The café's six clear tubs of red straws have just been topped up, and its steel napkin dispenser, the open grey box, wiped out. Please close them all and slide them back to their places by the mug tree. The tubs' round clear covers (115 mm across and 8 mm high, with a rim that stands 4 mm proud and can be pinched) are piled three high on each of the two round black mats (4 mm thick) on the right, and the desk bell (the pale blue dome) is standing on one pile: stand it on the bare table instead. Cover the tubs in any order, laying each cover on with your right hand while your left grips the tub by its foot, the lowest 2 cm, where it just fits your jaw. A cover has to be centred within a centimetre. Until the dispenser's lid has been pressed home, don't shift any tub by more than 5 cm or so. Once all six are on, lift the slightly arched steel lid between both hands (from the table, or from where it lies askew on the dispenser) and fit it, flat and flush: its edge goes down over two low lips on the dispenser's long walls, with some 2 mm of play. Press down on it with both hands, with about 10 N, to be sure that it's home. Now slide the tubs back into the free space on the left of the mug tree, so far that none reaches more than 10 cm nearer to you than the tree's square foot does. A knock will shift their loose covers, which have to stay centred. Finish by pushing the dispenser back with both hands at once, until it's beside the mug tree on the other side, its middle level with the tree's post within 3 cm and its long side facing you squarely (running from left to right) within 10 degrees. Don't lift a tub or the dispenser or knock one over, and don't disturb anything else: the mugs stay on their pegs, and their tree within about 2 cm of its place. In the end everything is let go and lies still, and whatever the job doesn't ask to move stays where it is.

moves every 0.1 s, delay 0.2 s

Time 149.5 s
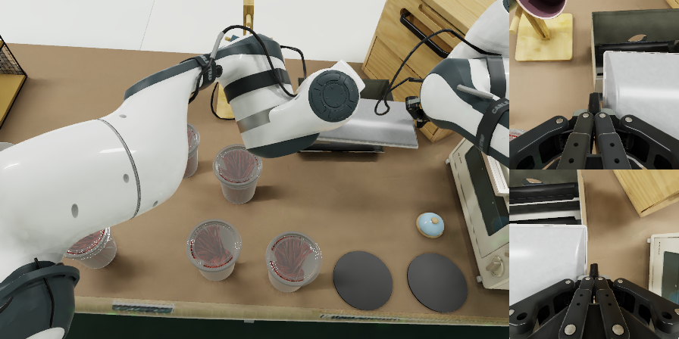C559 R598665384502598521600499494000e601580252 L534665387504581559600499495000e438594276

R463499543497495504500 L525498531498502497500
R462501542497495504500 L525499531497502497500
R462503539497496504500 L525501529497502497500
R463502528497496504500 L526500520498502497500
R464504523497497504500 L527503516498503497500
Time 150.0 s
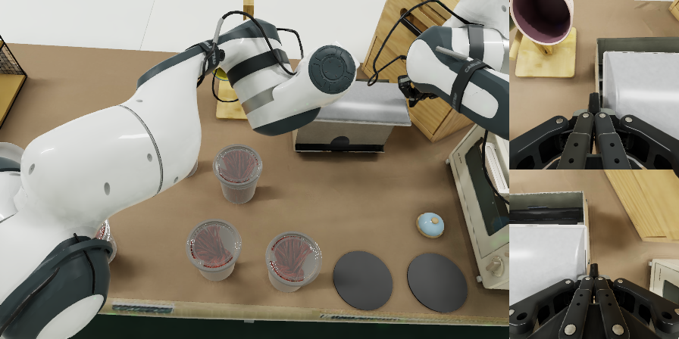C559 R597666398501598521600499497000e597582266 L534666399502581559600499498000e443599283

R465505518497497504500 L528503511498503497500
R464505515497497505500 L528503509498503497500
R464505512497497505500 L527503507498503497500
R464505509497497506500 L528503504497504497500
R464505507497497506500 L528502502497504496500
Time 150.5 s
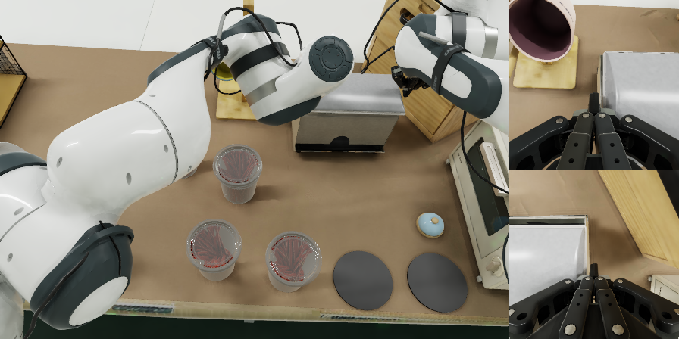C559 R597669409502598521600498499000e593586277 L533669408500580559600500500000e446604288

R464504504497498506500 L528501501497504496500
R464504503497498506500 L527502500498504496500
R464505502497498506500 L527502499498504496500
R464503500497498506500 L527501497498504496500
R464502498498498505500 L528500496498504496500
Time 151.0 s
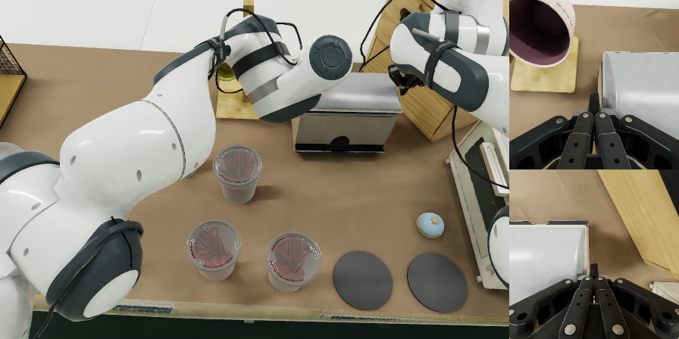C559 R597671413502598520600498500000e592588281 L533671411499581559600500501000e448607291

R464501497498498505500 L528498495498504496500
R464499497498498506500 L528497495498504495500
R464498497498498506500 L528496494498504495500
R464498497498498506500 L528495494498505495500
R464498497498498506500 L528495494498505495500
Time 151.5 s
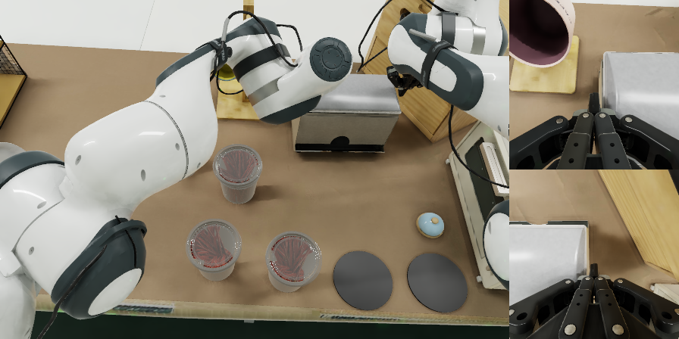C559 R597673413502598519600498501000e592589282 L533673412498581559600501501000e448608291

R464498496498498506500 L528495494498505495500
R464498496498498506500 L528495494498505495500
R464498496498498506500 L528495494498505495500
R464498496498498506500 L528495494498505495500
R464498496498498506500 L528495493498504495500
R464498496498497506500 L528495492498504495500
R464498496498497506500 L528495492498504495500
R464498496498498506500 L528495492498504495500
R464499496498498506500 L528496492498504495500
R464501496498498506500 L528498492498504495500
R464504496498498506500 L528501492498504495500
R464507496498498506500 L528504492498504495500
R465509496498498506500 L528506492498504495500
R465510496498498506500 L528507492499504495500
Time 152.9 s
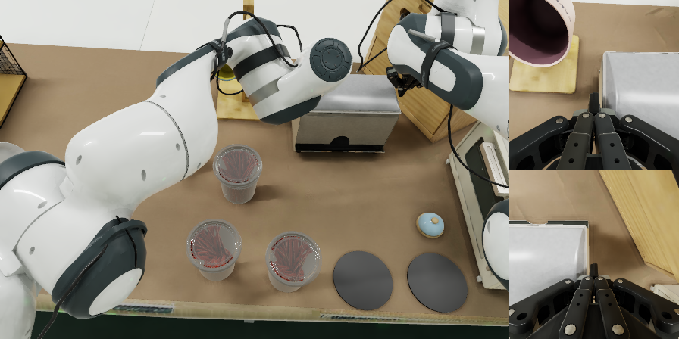C559 R597673413502598519600498501000e592589282 L533673412498581559600501501000e448608291

R465509496499498506500 L529506492499504495500
R465508496499498506500 L529505492499504494500
R465507495499498506500 L528504492499503494500
R464505495499498506500 L528502492499503494500
R464504495499498506500 L528502492499503494500
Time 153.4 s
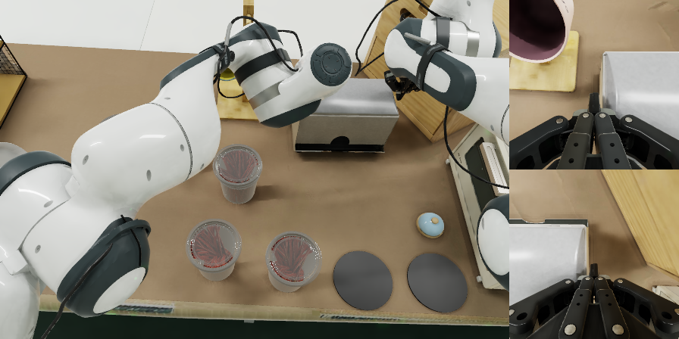C559 R597677414502598518600497501000e591590284 L533677412497581558600502501000e449609292

R464504495499498506500 L528502492499503494500
R464504495499498506500 L528502492499503494500
R464504495499498506500 L528502492499503494500
R464504495499498506500 L528502492499503494500
R464504495499498506500 L528502492499503494500
R464504495499498506500 L528502492499503494500
R467504495499499506500 L526502493499503495500
R470503495499499506500 L523502493499503495500
R477503496499499505500 L518501495499503496500
R484502497500500504500 L512501497499502496500
R491501498500500503500 L507501498499502497500
R497500499 L501501499498501498500
R501499499 L496499499
R505497500 L491498499
R506489500 L490491498
R504482500 L490483496
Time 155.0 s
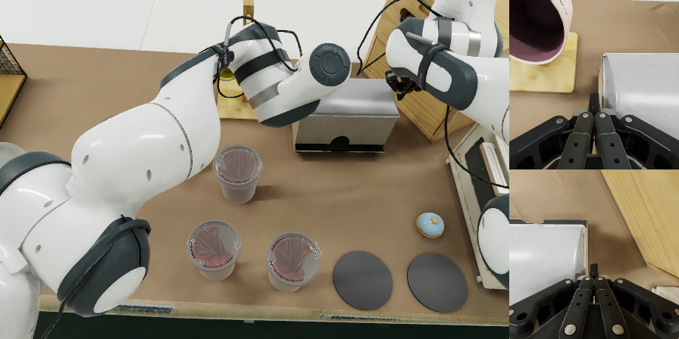C559 R598677414502598518600498502000e591590284 L533677412498581558600501501000e449609292

R496473499 L496475494497501499500
R489468496 L501469493497502500500
R477472493 L512474493496502500500
R468479492 L522482492496501501500
R462490491497501501500 L529494492495501501500
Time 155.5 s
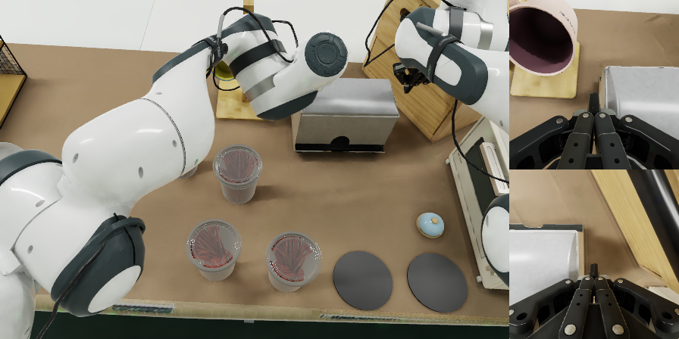C559 R600672415501598520600498502000e592590284 L532671414499580560600500501000e448608292

R463499491497502501500 L531504494495501501500
R471502492497502500500 L525509497495501501500
R482507493498503500500 L517514499495501501500
R490510494498503500500 L510514499496501501500
R495510494498503500500 L506511498496500501500
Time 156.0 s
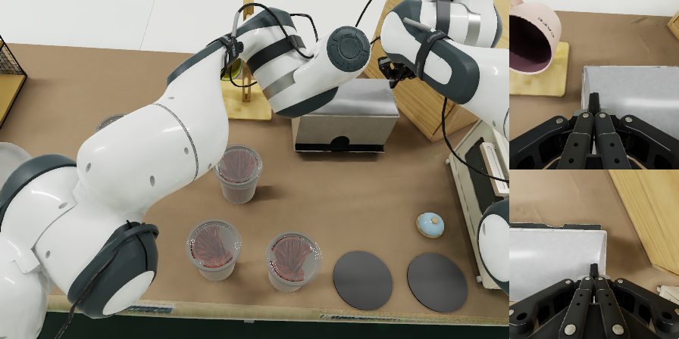C559 R589668415499598519600500504000e590590283 L541667412500580560600499501000e452611292

R496511495498503499500 L504509497495500501500
R495510496 L503508496495500501500
R495510497 L502509495495500501500
R495509497 L501509494495500501500
R495509497 L501509494495500500500
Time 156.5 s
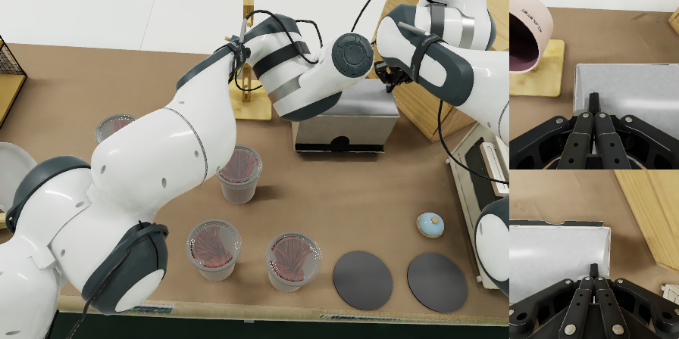C559 R588671414500598517600500503000e590590283 L542671413499580559600500501000e454615294

R495509497499502500500 L501512493495500501500
R495509497 L501512493495500501500
R495509497 L501511493495500501500
R495509497 L501511493495500501500
R495509497 L501511493495500501500
R495509497 L501511493495500501500
R495509497 L501511493495500501500
R495509497 L501511493495500501500
R495509497 L501511493495500501500
R495509497 L501511493495500501500
R495509497 L501511493495500501500
R495509497 L501511493495500501500
R495509497 L501511493495500501500
R495507497 L501510493495500500500
R495505497 L501508494495500500500
R495501497 L501502494495500500500
R495496497 L500497494496501500500
R495492494500502500500 L497491493496503501500
R495489491 L494485491497505501500
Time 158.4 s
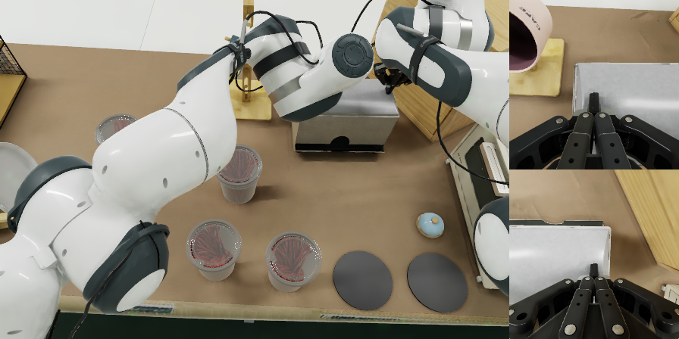C559 R588672414500598517600500503000e590590284 L542672413499581559600500501000e454615294

R495487484502501500500 L487481488497508501540
R496485477 L480478485498510500540
R497488467503501500500 L471481480498514499540
R497492460504501500500 L465485475498517499540
R497495454505502501500 L460491470498519499540
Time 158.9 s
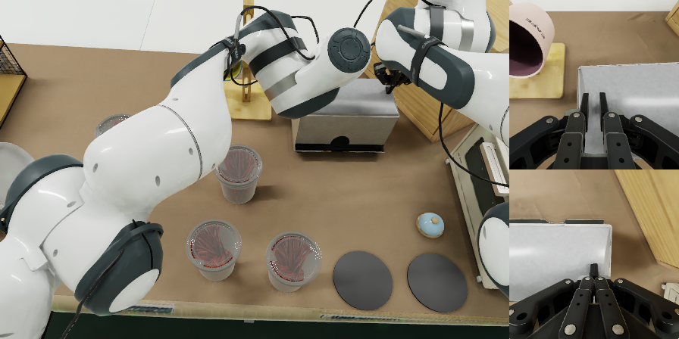C559 R588671412500598518600500502000e591589281 L541668413502580560600501495020e451612293

R497497449505501501500 L457494465498520500540
R497497446505501501500 L456496462498521500537
R497496445505501501500 L456496460498522500525
R497498447505501501500 L457496460498522500514
R497501450505501501500 L457496460499522499500
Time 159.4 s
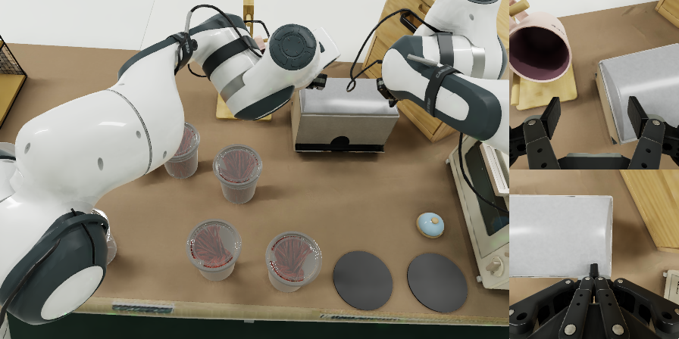C559 R587670400501597523600499502000e594583268 L529665409514580558597501474080e438599287

R497508456505501501500 L457496461500521499500
R497514462504501501500 L457495462501521500500
R497522468503501501500 L458495463502521500500
R498527474 L459494464502521500500
R498531479 L459494465502521500500
